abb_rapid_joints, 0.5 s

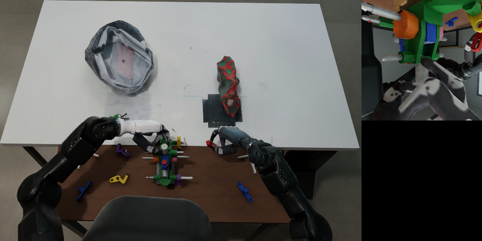R joints -43 -37 31 6 -10 18 37, 500 -129 93, -20 88 -44, 95 28 12, 18, tips -74 91 151, -80 133 160, -83 101 130, -110 121 131, -96 103 84. L joints -58 33 -39 12 -10 8 -48, 445 26 170, -63 -73 -27, 75 -66 1, 20, tips 65 99 154, 69 143 159, 74 111 130, 101 133 132, 88 112 84. Camera 28 -40 1102, 49 2 -87, 5 -100 1
T_ROB_R: MoveAbsJ [-43.1,-36.8,31.5,5.8,-9.5,17.8,36.6], vmax, fine, tool0;
T_ROB_R: g_MoveTo 18.1;
T_ROB_R: Set_thumb [-74.2,90.9,150.9];
T_ROB_R: Set_index [-80.1,132.8,160.0];
T_ROB_R: Set_middle [-82.8,101.5,129.6];
T_ROB_R: Set_ring [-110.3,120.9,130.8];
T_ROB_R: Set_little [-96.5,103.3,84.4];
T_ROB_L: MoveAbsJ [-57.6,32.8,-39.4,11.9,-9.9,7.9,-47.7], vmax, fine, tool0;
T_ROB_L: g_MoveTo 20.1;
T_ROB_L: Set_thumb [64.9,99.4,153.7];
T_ROB_L: Set_index [68.9,142.6,158.8];
T_ROB_L: Set_middle [73.8,110.9,130.1];
T_ROB_L: Set_ring [101.2,132.7,132.2];
T_ROB_L: Set_little [88.4,111.7,83.6];

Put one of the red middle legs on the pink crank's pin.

T_ROB_R: MoveAbsJ [-33.8,-31.0,20.8,-3.3,-3.1,27.7,35.1], vmax, fine, tool0;
T_ROB_R: g_MoveTo 0.0;
T_ROB_R: Set_thumb [-74.2,90.9,151.0];
T_ROB_R: Set_ring [-110.3,120.8,130.8];
T_ROB_L: MoveAbsJ [-57.8,32.8,-39.8,11.8,-9.8,8.5,-48.1], vmax, fine, tool0;
T_ROB_L: g_MoveTo 0.0;
T_ROB_L: Set_thumb [65.1,99.1,153.8];
T_ROB_L: Set_index [68.8,142.1,158.6];
T_ROB_L: Set_middle [73.7,110.9,130.0];
